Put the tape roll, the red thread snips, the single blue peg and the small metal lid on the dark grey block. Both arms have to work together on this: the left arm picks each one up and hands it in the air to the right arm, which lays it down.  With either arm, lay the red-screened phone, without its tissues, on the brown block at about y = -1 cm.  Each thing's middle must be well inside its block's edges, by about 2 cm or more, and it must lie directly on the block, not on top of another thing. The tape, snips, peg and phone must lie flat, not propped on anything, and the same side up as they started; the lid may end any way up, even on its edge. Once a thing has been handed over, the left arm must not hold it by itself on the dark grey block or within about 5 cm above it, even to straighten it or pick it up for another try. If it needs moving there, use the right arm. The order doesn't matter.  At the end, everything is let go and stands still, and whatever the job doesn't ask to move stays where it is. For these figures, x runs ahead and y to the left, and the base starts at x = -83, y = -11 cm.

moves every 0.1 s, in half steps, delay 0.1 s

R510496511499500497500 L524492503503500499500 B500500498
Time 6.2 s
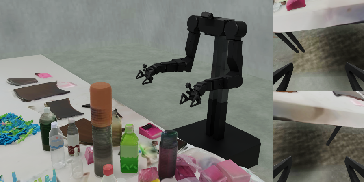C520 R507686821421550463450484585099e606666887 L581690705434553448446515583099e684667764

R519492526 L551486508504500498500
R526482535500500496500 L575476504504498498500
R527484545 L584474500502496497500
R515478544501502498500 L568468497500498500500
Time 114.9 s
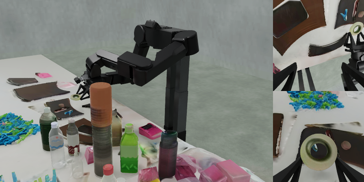C520 R407673701426555461445485583062e487654782 L441639643491592538449463578085e509590589

R457520547496502495490 L504508493
R438522570 L504508493
R454516556504506498490 L504508493
R458518549500504496490 L504506493
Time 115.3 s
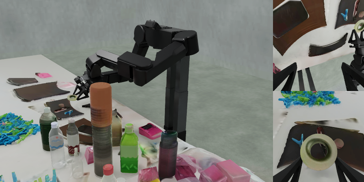C520 R400677709428556460445488583062e485651786 L441639642492592538449463578085e509590589

R453514546495502497490 L502502497
R433514571499506497490
R449506553501506498490
R452506548501506498490
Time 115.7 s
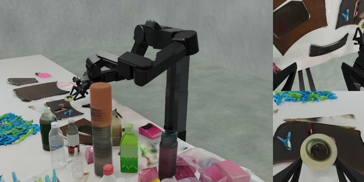C520 R392681717430558459445492583062e482648790 L441640642492592538448464578085e509590589

R450510547495504497490
R435512568498506496490
R448506557501508498490
R452508551499506497490
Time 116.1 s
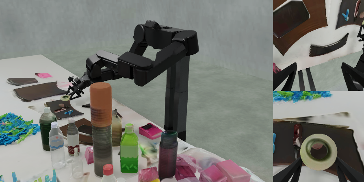C520 R384683724431559458445495584062e478644791 L441640642492592538448464578085e509590589

R458512542495502497490
R448514557498506496490
R461508549499508497490
R474514531499506497490
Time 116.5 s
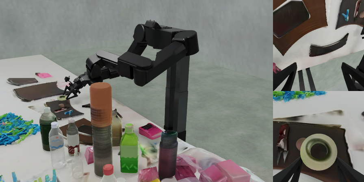C520 R377686731432559457445499584062e475642792 L441640642492592538448464578085e509590589

R483520516
R485524517498504499490
R489522514
R494516506
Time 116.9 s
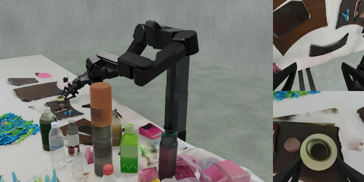C520 R374689734431559457447500585062e473641791 L441640642492592538448464578085e509590589

R496514500
R499514494
R500520496
R501524494
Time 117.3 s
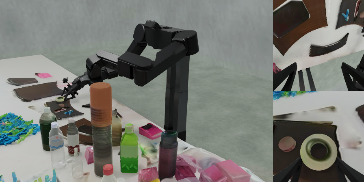C520 R373690736431559458448500585062e472641791 L441640642492592538448464578085e509590589

R502522492
R502516492
R502510492
R501506491
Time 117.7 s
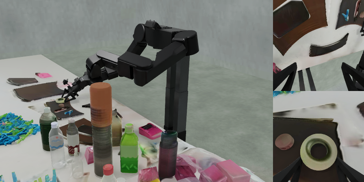C520 R373693736431559458448500585062e472641790 L441640642492592538449464578085e509590589

R501504491
R501506491
R501506491
R501506491
R504506490
R504506490
R502504492
R501502494
R500502496
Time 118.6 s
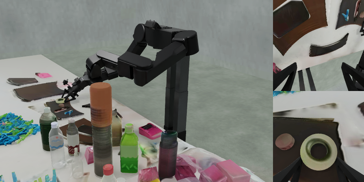C520 R373693736431559458448500585062e472642790 L441640642492592538449464578085e509590589

R500502496
hold
hold
hold
R501502498498500499525
